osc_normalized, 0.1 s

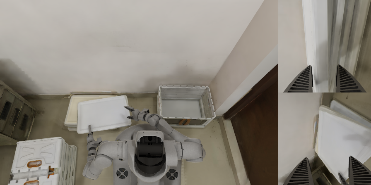R 437 182 355, 43 72 -55, -60 -23 -77, 99. L 339 553 161, 89 31 -33, -34 -4 -94, 62. Camera -176 36 1725, 51 2 -86, 2 -100 -2

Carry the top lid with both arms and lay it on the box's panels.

[0.009, -0.002, 0.002, 0.000, 0.000, 0.000, -0.67, -0.013, -0.019, 0.037, -0.004, 0.019, 0.017, 0.62]
